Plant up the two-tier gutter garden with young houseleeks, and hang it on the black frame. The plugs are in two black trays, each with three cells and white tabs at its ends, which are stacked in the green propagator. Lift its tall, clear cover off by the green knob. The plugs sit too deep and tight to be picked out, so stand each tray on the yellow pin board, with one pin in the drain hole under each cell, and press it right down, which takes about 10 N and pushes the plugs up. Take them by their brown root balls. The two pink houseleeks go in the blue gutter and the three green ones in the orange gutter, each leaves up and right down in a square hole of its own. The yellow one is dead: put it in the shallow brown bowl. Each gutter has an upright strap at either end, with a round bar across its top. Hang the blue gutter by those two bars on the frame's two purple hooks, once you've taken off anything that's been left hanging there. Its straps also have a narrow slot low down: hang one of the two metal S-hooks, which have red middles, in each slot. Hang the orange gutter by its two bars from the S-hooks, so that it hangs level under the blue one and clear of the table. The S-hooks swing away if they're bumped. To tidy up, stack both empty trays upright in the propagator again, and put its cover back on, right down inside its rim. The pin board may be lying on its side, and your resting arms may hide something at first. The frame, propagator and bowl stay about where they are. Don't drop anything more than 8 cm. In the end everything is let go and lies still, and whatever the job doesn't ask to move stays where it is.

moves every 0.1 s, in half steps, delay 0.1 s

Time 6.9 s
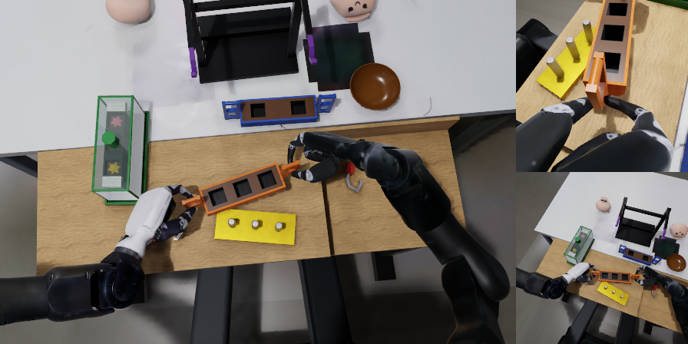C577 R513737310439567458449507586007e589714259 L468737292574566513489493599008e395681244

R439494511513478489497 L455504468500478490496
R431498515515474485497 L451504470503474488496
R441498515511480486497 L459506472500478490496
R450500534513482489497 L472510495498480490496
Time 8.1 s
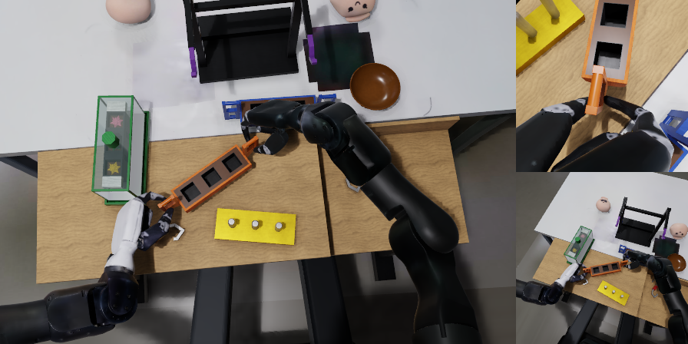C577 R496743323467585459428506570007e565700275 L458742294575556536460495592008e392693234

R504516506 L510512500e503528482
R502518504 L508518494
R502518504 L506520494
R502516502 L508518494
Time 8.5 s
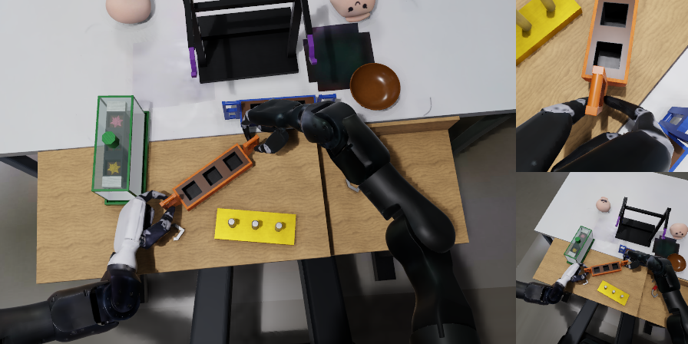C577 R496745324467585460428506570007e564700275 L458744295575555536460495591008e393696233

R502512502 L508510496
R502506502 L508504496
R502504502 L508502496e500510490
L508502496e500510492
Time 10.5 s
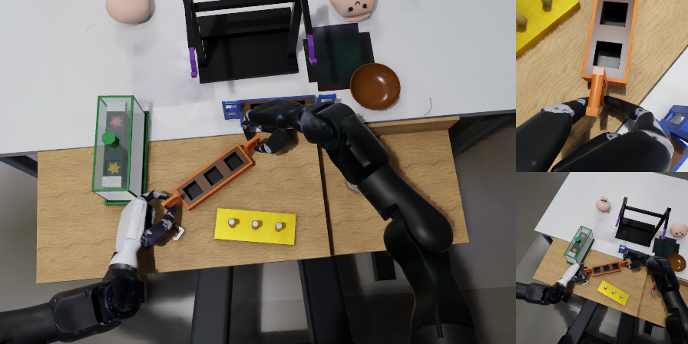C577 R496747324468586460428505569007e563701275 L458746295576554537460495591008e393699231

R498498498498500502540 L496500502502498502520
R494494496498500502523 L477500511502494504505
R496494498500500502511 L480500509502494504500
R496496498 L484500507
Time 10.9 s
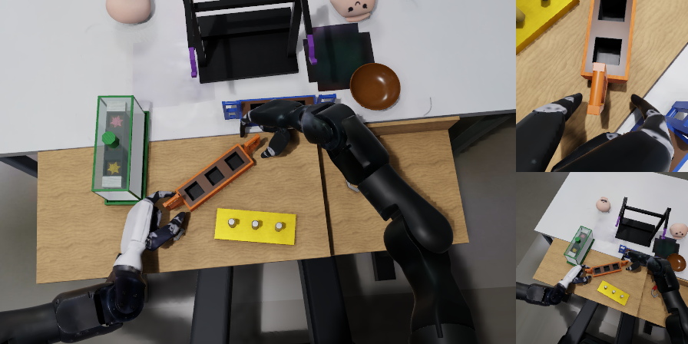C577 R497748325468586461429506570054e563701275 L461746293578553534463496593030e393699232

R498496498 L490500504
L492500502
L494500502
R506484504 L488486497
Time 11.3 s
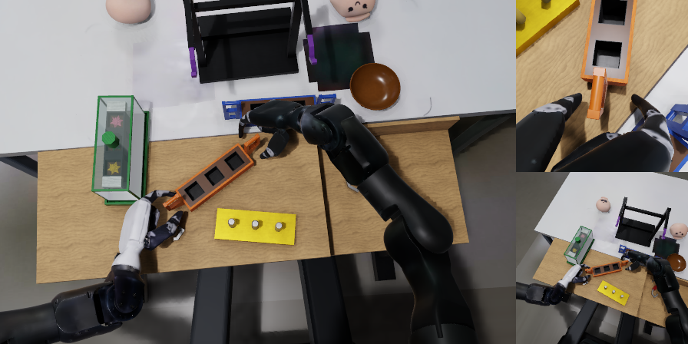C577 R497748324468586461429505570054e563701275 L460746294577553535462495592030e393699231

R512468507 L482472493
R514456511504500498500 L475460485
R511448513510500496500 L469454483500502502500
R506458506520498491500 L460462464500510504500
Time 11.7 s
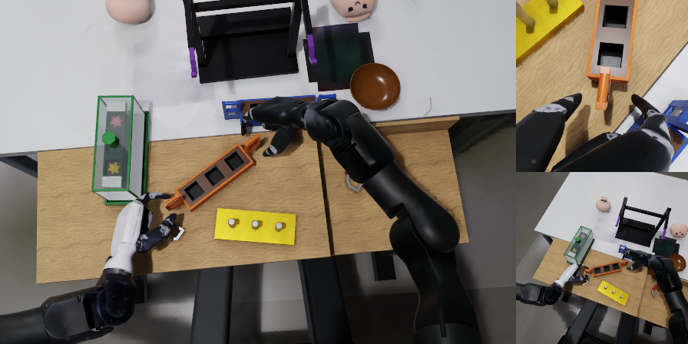C577 R498742325469587461429506570054e566699276 L457741292577554534462496592030e390694229

R504470500531498487500 L452474450498518506500e453440438
R502484498524498491500 L454486458498512506500
R502492494520498493500 L448496451496510506500
R506496496523500489500 L453492442496516506500
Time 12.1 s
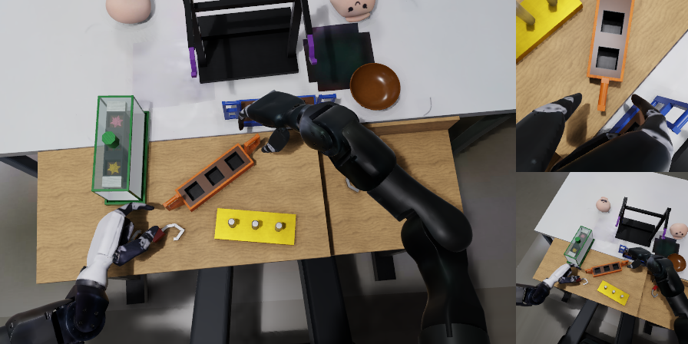C577 R498736325474593475428499569055e570699276 L450736285579555527471495596031e383685220

R500492494524498491500 L443492435494518508500
R500494496514498495500 L458496460496508506500
R502496496514498495500e500518490 L454494462496508506500
R504494498520498491500e499524488 L456490450496516506500
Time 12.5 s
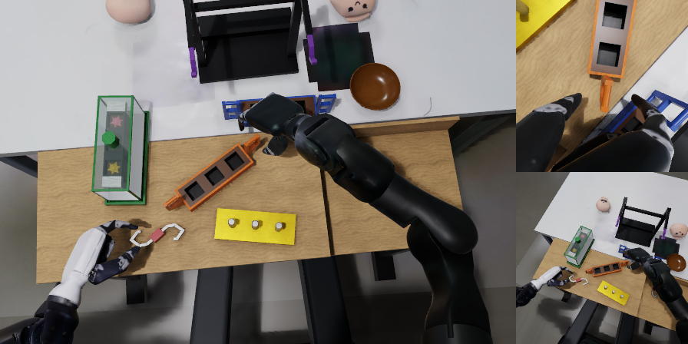C577 R498735324480597488427494568055e572700275 L444734275580557517482496598031e379675211

R497496488520498491500 L441490441496518510500
R493500488512498495500 L456494464498510508500
R493496488514498495500 L451480486496510508500
R494494492522498491500e489530483 L448462496496520506500
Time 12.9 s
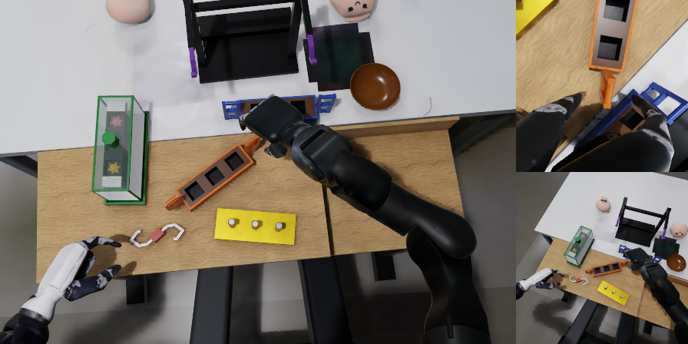C577 R499734324486599500427489567055e573703273 L436732266580560506493499600031e377665204

R493492488522496491500e485538479 L440454505500518508500
R489500479518496493500 L448452534502510508500
R489502479518496491500 L465452552502506504500
R495494486522498491500 L475446565504508502500
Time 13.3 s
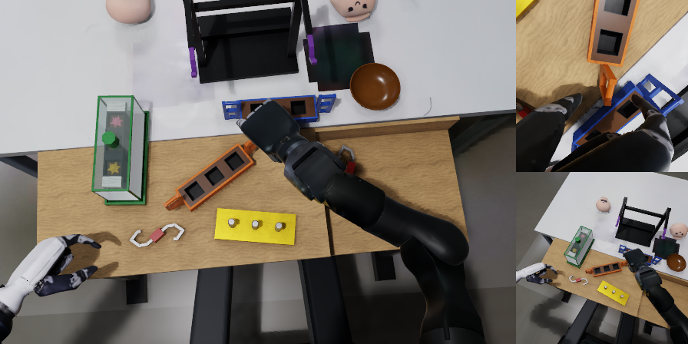C577 R498733322493599516425484564055e571707270 L427726268578562495504503600031e377658201

R496494492514498497500e483534477 L488464543504506502500
R496496490512498495500e479542471 L490466548504506502500e500512508
R491504480516498493500 L491464554500508500500e499520514
R485504471518494491500 L483470557498506500500
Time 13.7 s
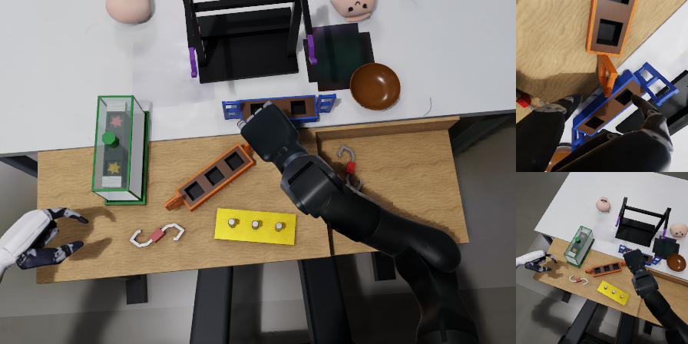C577 R500731323497596527425480563055e570711267 L424718277577564493508501600031e377657202

R491496474527496489500 L493492530
R497492472533498488500e484548457 L503494516
R496496456533496488500e481562443 L510498504
R489510437529496489500 L508502500
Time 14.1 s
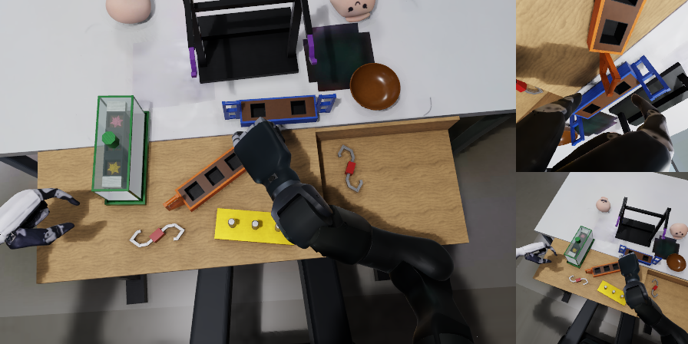C577 R499729319506588547421476556055e569716263 L421714284576564491510502600031e377659205

R488520421520496491500 L508502500
R494516420516498495500e486562423 L506502500
R498512426512498497500e482564415 L504500500
R494524418506498498500 Le498512494
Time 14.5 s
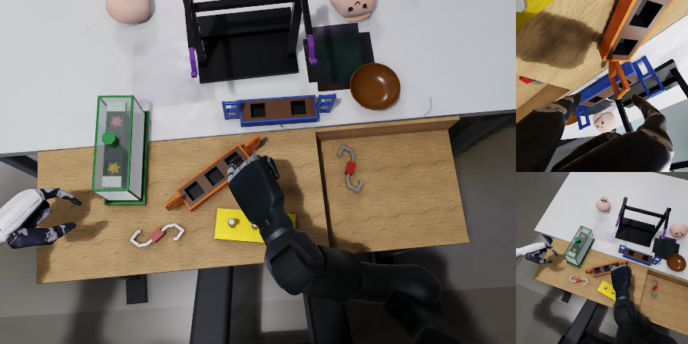C577 R498730305512575565417472549055e566728251 L422714284576564491511502599031e377660205

R496524416506498498500 Le498514492
R498522418504498498500e485550403 L500512492
R500514450e480540417 L498516490
R496518450498502502500
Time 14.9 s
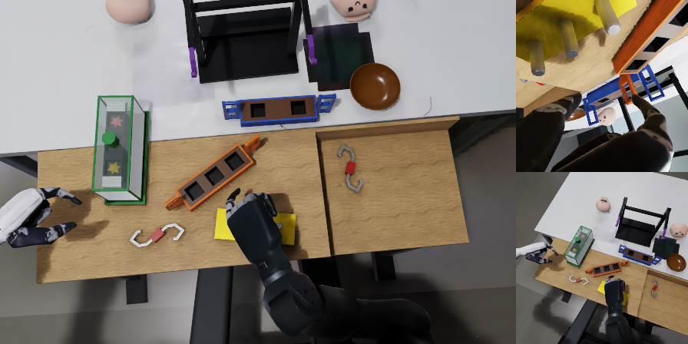C577 R498732293514570570416471545055e565736238 L422714284577563491510502599031e377661205

R498512450504502500500 L500492504
R496512450504498498500 L500496502
R502510460e491520432
R503504478e487516441
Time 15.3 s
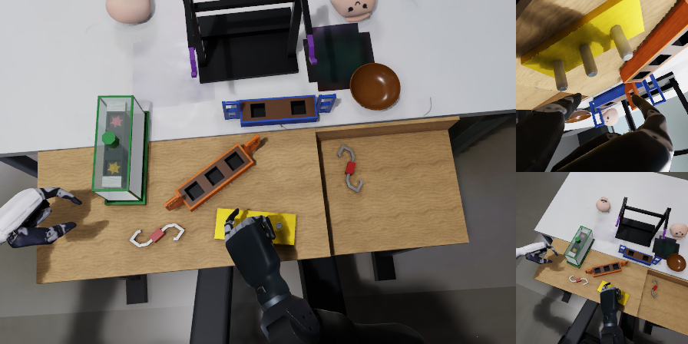C577 R497735283514569571415471544055e563740226 L422714284577563491510502599031e377661205

R501516488
R500518500500502502500
R504518504 Le498512494
R506518504 Le498514492
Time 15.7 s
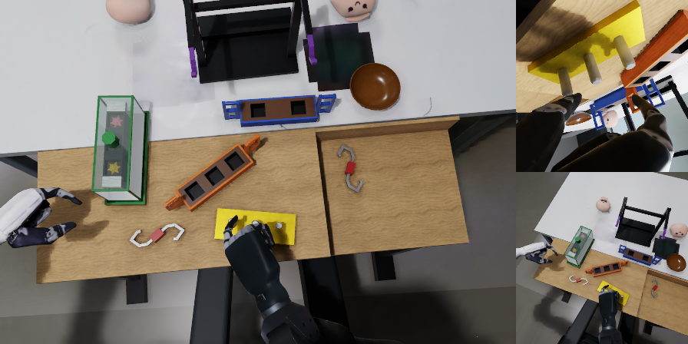C577 R497737281513569571415470544055e562742219 L422713285577564491511501599031e377661205

R506516504e503504480 L500510494
R506516506e503504480 L500512494
R504518502502500498500 L502496502
R502510500 L500492504
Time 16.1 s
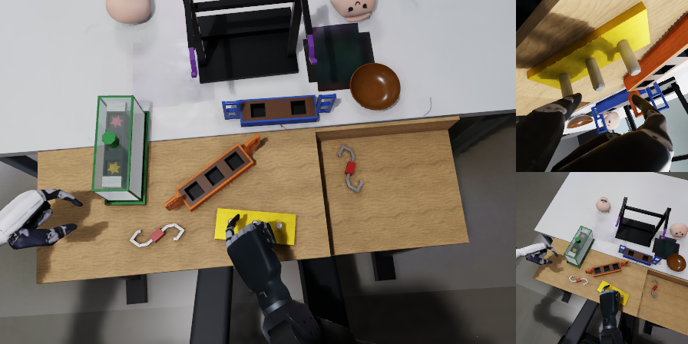C577 R497740282513569571416470544055e563742217 L422715284577563490510502599031e377663204

R504504502 L500494502
R504500502
hold
hold
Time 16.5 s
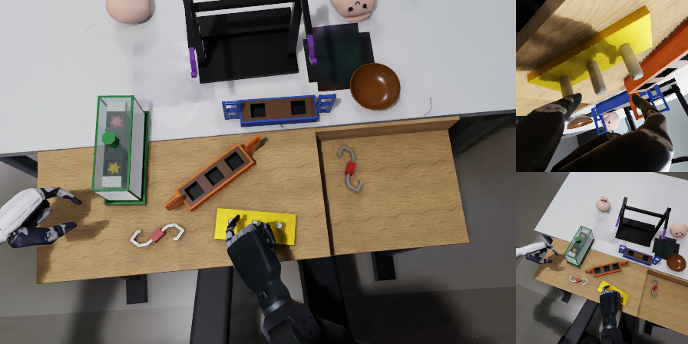C577 R497741282513569571415470544055e563743216 L422714284577563491510502599031e377663204

hold
hold
hold
hold
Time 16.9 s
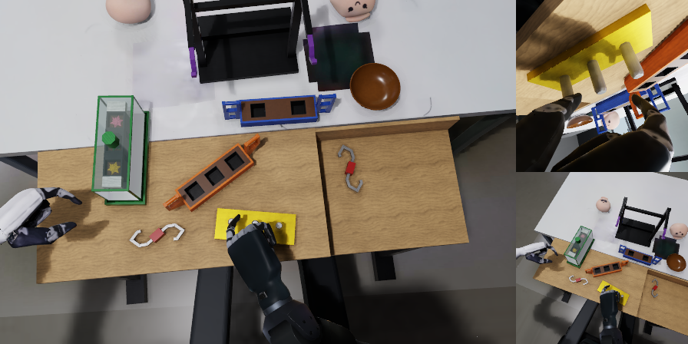C577 R498741282513568572415470544055e564743216 L422714284577563491510502599031e377663204

R502512506
R502520510
R504522508
R504518506
R502516506
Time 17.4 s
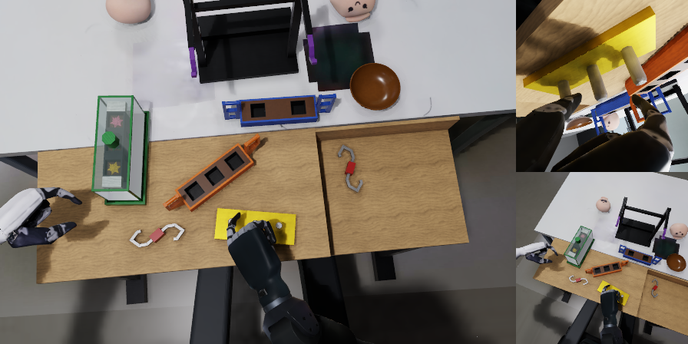C577 R498743283513568573415470544055e565743216 L422714284577563491510502599031e377663204

R502518504
R502518504
R502518504
R502516506e495502488
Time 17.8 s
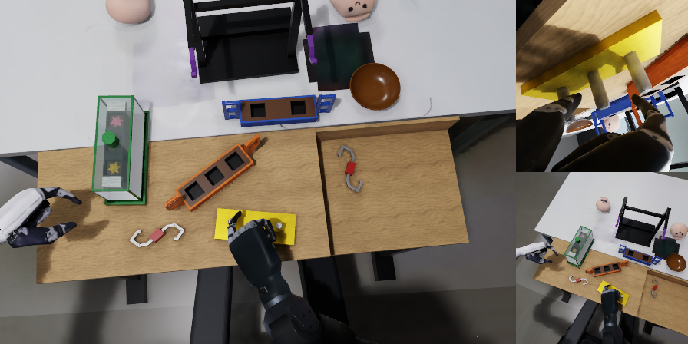C577 R498746285513567573415470544055e565743216 L422714284577563491510502599031e377663204

R500510502e493502488
R498508496
R494502496
R496502498
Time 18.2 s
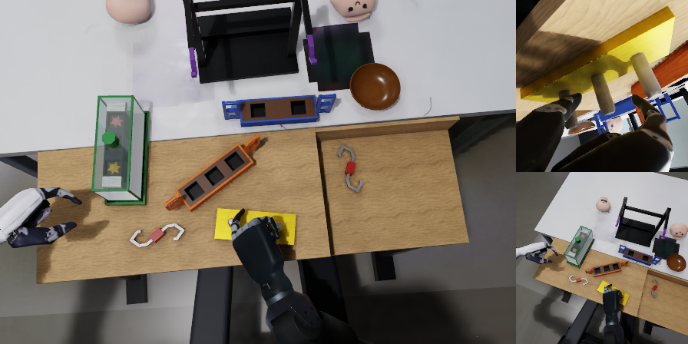C577 R499748286514568572416470545055e565743214 L422714284577563491510502599031e377663204

R496500498
R496500498
hold
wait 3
R500500500500500500460
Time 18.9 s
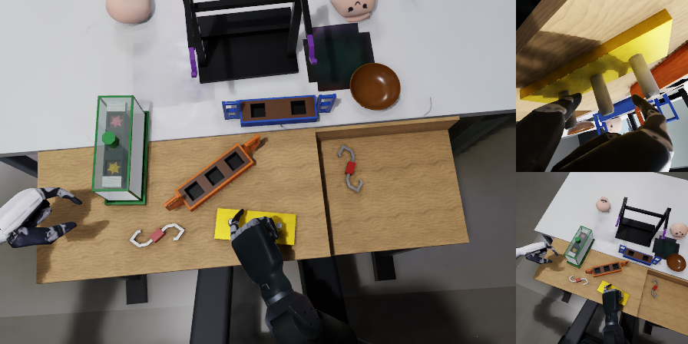C577 R499748286514568572416470545055e565743214 L422714284577563491511502599031e377663204

R500500500500500500460
R500500500500500500466
R500500500500500500484
R500500500500500500490
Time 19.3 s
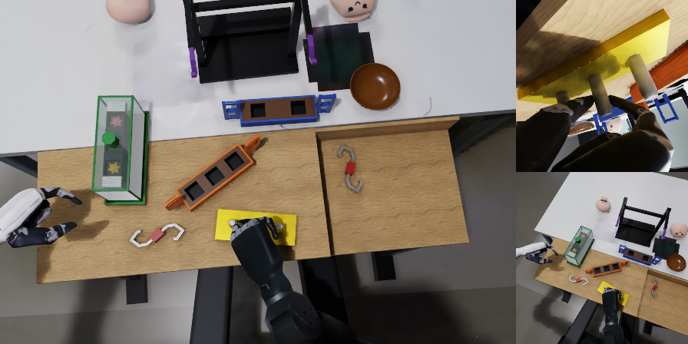C577 R499748286514568572416470544014e565743214 L422714284577563491511502599031e377663204

R500500500500500500490
R500500500500500500490
R498470500
R496438500
R496426504502496502490
R495420512508490508491
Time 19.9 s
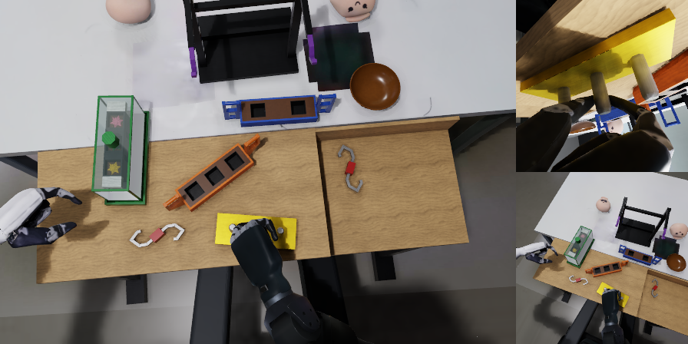C577 R499745284516571569414475545012e565742216 L422714284577563491511502599031e377663204

R501444520508478506492
R507468526508466504493
R516484533508462500493
R524488537510464498493
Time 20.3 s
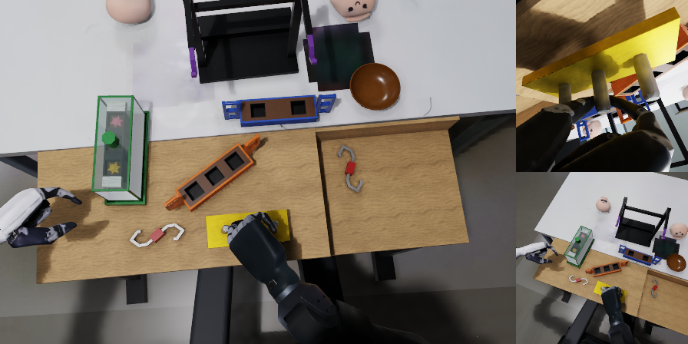C577 R497739285498572570408471527011e571740225 L422714284577563491511502599031e377663204

R526490537510464496493
R524492537508464496493e594436581
R524492539508464498493e588426582
R526486547510464496493
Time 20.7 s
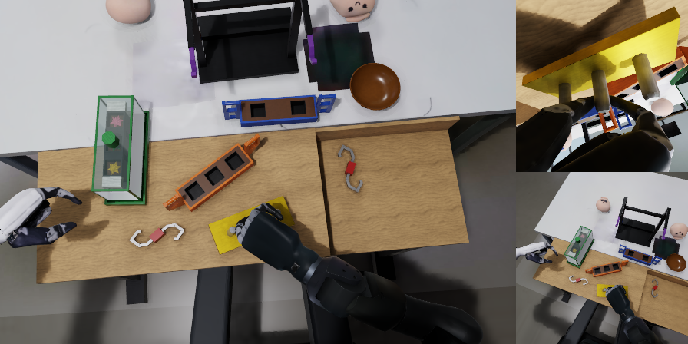C577 R498740287477572566405469500011e587732236 L422714284577563491511502599031e377663204

R528486549512466497493
R522486543510464498493
R518490539506464500493e543414574
R516488539506464500493e530408580
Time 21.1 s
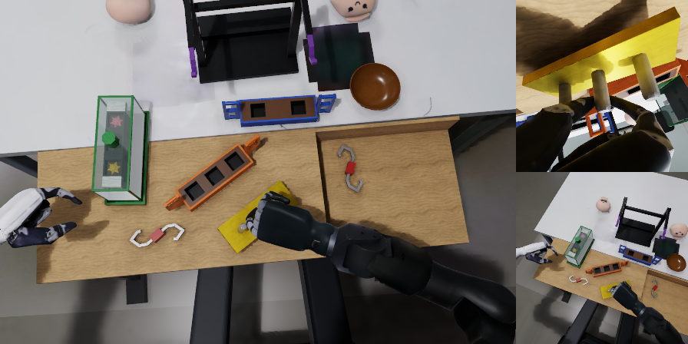C577 R501742291459571557409469473011e597720248 L422714284577563491511502599031e377663204

R518490551510468498493
R513490555512472501493
R506494534508482500493
R499498520506494502493e494466532
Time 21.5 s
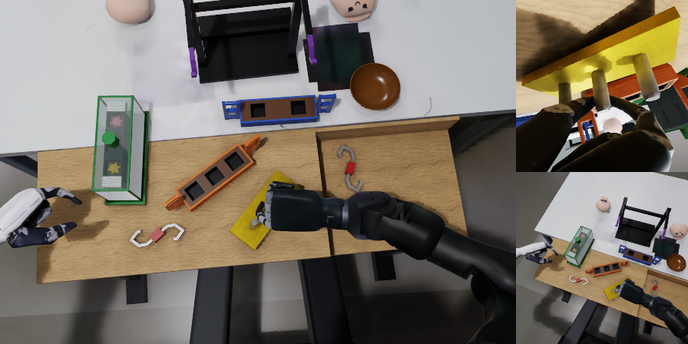C577 R504744296447571547417470453011e600708258 L422714284577563491511502599031e377663204

R495504512e497470526
R497500512
R498500510
R498506510
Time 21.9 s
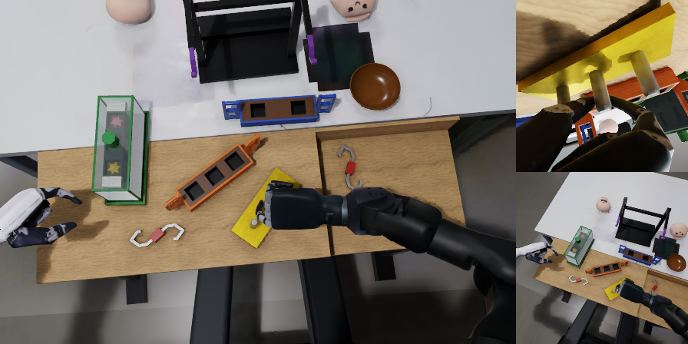C577 R503746297446569547419470450011e599704262 L422714284577563491511502599031e377663204

R498510508e493486514
R498512506e493482516
R502502510
R500496506
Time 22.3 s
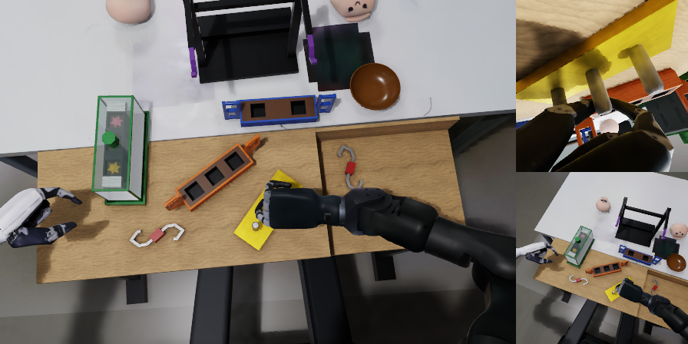C577 R502748297445569548419469451001e597703263 L422714284577563491511502599031e377663204

R500496506
R500500500
hold
hold
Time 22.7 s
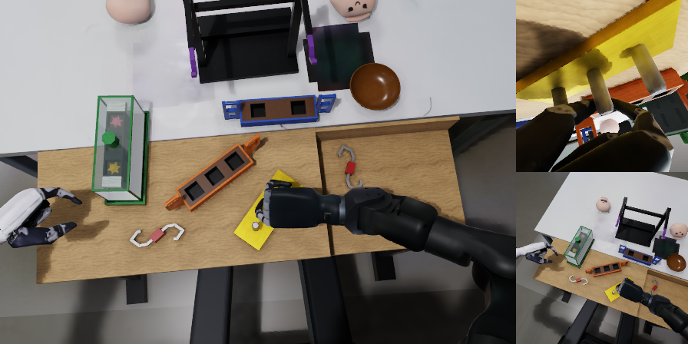C577 R502748298445568548419470451001e597703264 L422714284577563491511502599031e377663204

hold
R502500502500500500518 L505498512505502516532
R500500502500500500518 L511496527511504531532
R496480502500500500511 L520484539514506533515
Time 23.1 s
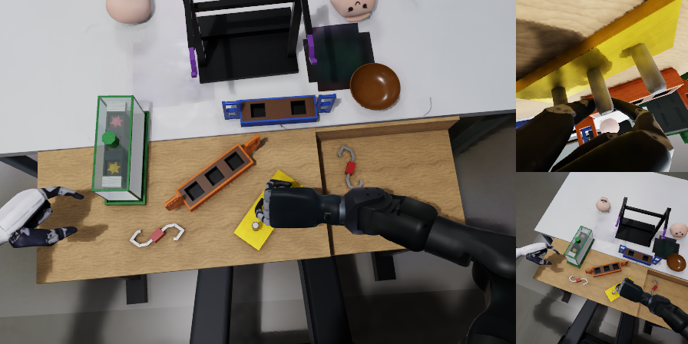C577 R502748298445568548419470451003e597703264 L422715284573568490511503599047e377663204

R494460506 L524480541514508533500
R496442506e509454522 L526480541516508533500
R502432510500500500500e513444525 L528482539516508533500
R522438511494506502500 L530484537515510531500
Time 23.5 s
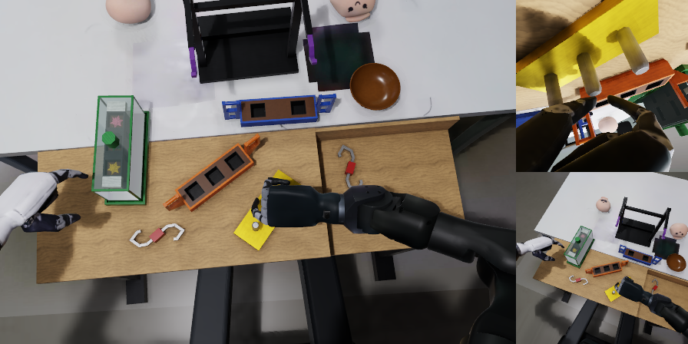C577 R501742297445569547419468452012e599699265 L423714292550587495514497599060e378663210

R542448510486514503500 L530484537513510531500
R562464503476518505500 L528486539512510533500
R572468499472520505500 L532484540512510533500
R580470502470522505500e563454471 L534484540512510533500
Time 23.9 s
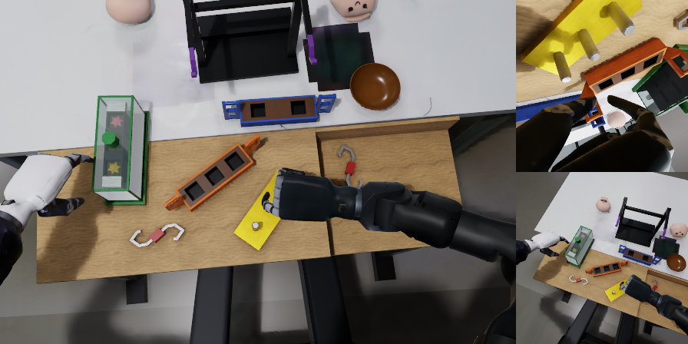C577 R508731298446573542416459464012e606692264 L425713298526597501520494598060e379665217

R580470500470522505500e561450471 L534482538514510533500
R580466504474524505500 L530484537514508533500
R552476506486516501500 L527490525507504518500
R554480505484514501500 L533524512499502514500e538630538
